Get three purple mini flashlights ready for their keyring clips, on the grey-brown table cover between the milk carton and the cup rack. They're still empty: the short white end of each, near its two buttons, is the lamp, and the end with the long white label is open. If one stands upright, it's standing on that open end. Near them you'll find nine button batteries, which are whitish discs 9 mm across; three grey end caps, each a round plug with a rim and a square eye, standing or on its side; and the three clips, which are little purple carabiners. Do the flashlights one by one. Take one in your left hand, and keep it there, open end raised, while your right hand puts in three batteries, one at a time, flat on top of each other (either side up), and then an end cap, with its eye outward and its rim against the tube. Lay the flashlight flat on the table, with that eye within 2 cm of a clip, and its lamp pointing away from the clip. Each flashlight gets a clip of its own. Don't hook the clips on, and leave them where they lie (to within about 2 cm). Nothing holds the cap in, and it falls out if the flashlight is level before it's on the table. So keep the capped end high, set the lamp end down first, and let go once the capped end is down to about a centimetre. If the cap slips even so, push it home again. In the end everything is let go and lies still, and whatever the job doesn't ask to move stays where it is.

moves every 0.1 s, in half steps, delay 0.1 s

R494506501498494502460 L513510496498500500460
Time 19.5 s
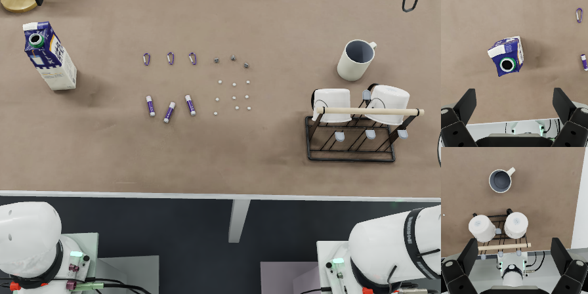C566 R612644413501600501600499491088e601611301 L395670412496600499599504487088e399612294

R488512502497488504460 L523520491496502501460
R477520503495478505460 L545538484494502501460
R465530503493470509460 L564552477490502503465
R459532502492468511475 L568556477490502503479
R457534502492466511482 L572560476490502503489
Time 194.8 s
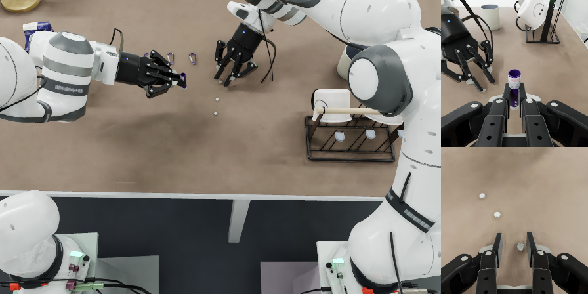C566 R505744411450565443426502567033e586646354 L481718395591541503504499400012e405613303

R488516510 L502490500
R489516509 L500494498
R491512509
R493504509
R497502510
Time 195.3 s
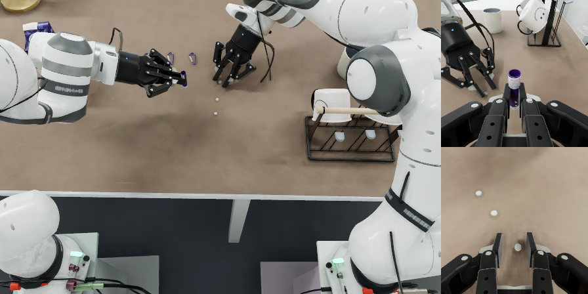C566 R503746412449565443425500567033e585647354 L482716395591540505505500400012e406613301

R499502506
hold
hold
hold
R503502496
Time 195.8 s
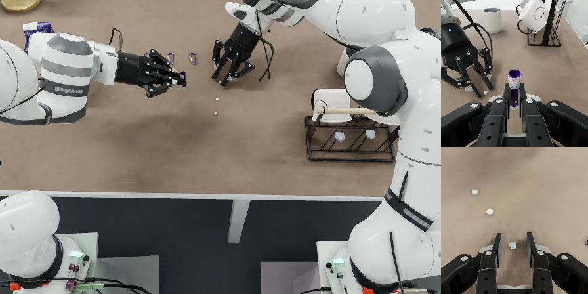C566 R503746413449565444425499567033e585648355 L482716395591540505505500400012e407613301

R503502496
hold
R503502496
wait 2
R502500498500500498468
R500500498500500498468
R500500498500500498468
R500502498500500498485
R500502498500500498493
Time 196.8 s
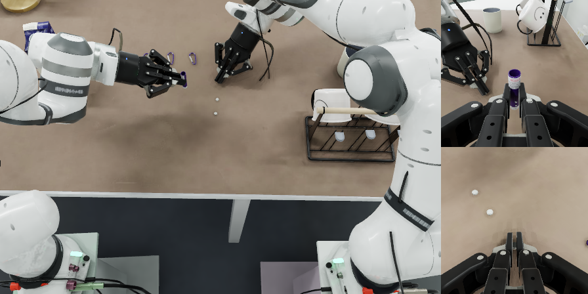C566 R503746413449565444426499567008e585647355 L482716395591540505505500400012e407613301

R500502498500500498493
R500502498500500498493
hold
R500484498
R499468496
R488426488
R478386483
R465348473
R456326466
R466362471
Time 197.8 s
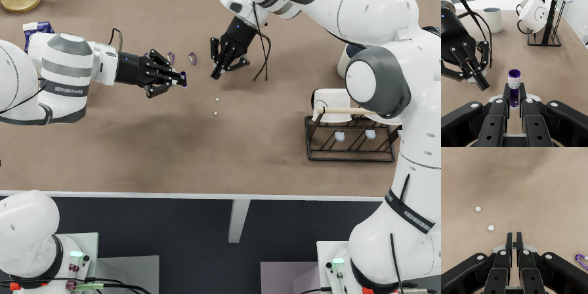C566 R499735411450565443425500566008e584644352 L482716395591540505505500400012e407613301

R466366467
R463368464
R456354457
R452342457
R454354453
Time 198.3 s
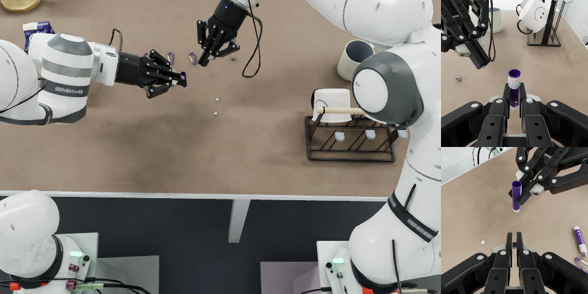C566 R491713405451566443424500566008e583635344 L482717395591540505505500400012e406613301

R460374452
R463418450
R461452448
R467484451
R472504456
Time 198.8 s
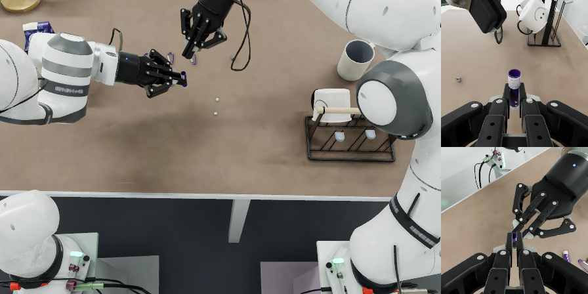C566 R483697398451566443424500565008e582630338 L482716395591540505505500400012e406613301

R482502469500506502493
R491502479500506502493
R498500486502506502493
R499496490502506502493
R499496490501504504493
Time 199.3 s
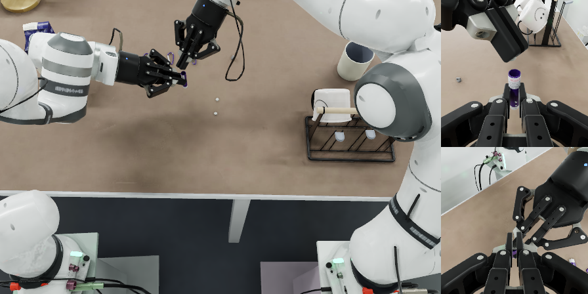C566 R480702394452566442424501565008e581630338 L482716395592540505505500400012e406613301

R499496492
R499496492501504504493
R499496494503504505493
R499496494503502505493
R499494494503502507493
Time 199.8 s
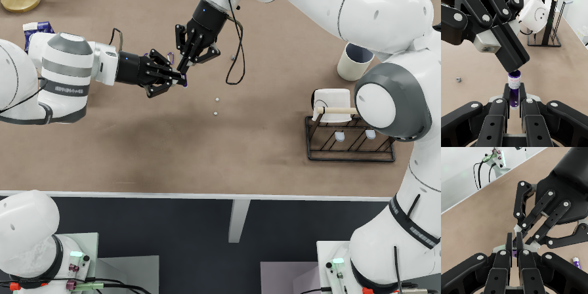C566 R480705393452566443425503566008e581630338 L482716395592540505505500400012e406613301

R499494496503502507493
R499490496503502507493
R499488496503502507493
R499486496503502507493
R499486496503502507493
R499486496503502505493
R499486496
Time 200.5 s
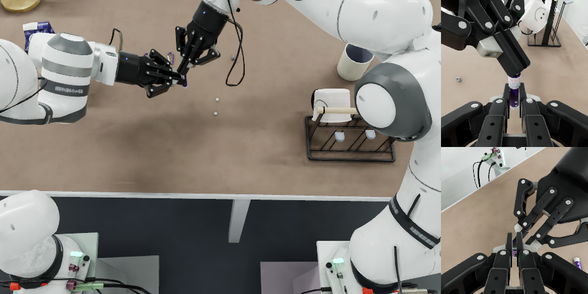C566 R480706393451566443425502566008e581630338 L482716395592540505505500400012e406613302

R501486496
R503486494
R505488495
R505492497
R502496498
